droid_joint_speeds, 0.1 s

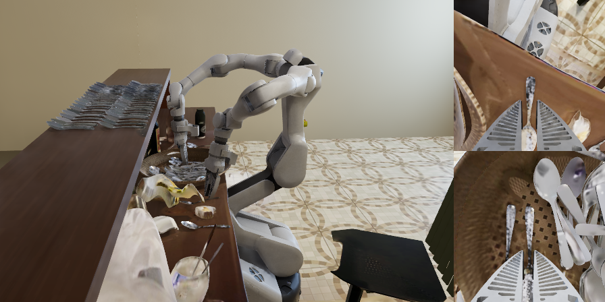R joints 12 -32 -129 -66 -7 50 50, 504 -210 23, -10 1 -99, 15 99 0, 18. L joints -14 56 131 -136 29 23 -67, 403 195 28, 23 12 -97, -43 90 1, 27. Camera 488 1785 814, -10 -93 -34, -99 10 0

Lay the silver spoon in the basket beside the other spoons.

[0.00, 0.00, 0.00, 0.00, 0.00, 0.00, 0.00, 0.84, -0.01, -0.02, 0.02, 0.01, 0.00, 0.02, 0.03, 0.76]
